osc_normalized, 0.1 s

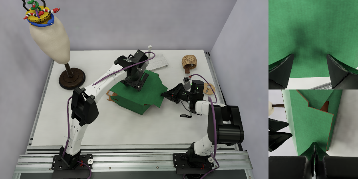R 342 -179 103, 60 70 -40, -14 -40 -91, 0. L 370 -5 142, 34 -17 -93, -50 -86 -2, 69. Camera -154 3 952, 53 -1 -85, -1 -100 1

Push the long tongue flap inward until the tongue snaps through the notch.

[0.018, 0.038, -0.036, 0.046, -0.009, 0.022, 1.00, -0.003, -0.007, 0.015, -0.006, -0.007, -0.001, -0.44]
